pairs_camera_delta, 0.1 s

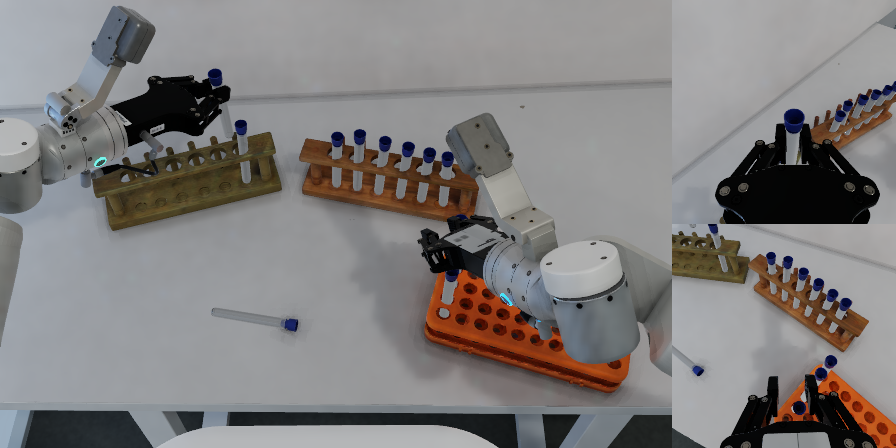R 114 8 833, -31 -20 93, 89 -39 21, 25. L -137 -155 898, 69 -40 60, 70 58 -42, 12. Camera 878, -3 -56 -83

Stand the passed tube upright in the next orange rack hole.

R: position x=-12 y=-22 z=-15 rotation rx=+0.7 ry=-0.3 rz=+0.1 grip=+1 | L: position x=+20 y=+9 z=-9 rotation rx=+0.1 ry=+1.0 rz=+1.5 grip=-12
